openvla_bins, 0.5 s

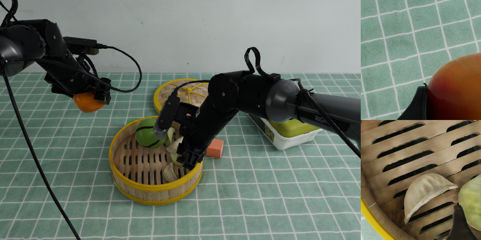R 9 70 579, -33 54 77, 25 -74 62, 38. L -217 -59 632, 9 35 93, 97 17 -15, 76. Camera 513, 1 -74 -68

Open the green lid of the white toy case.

137 97 102 127 129 132 98 153 146 102 128 155 151 180
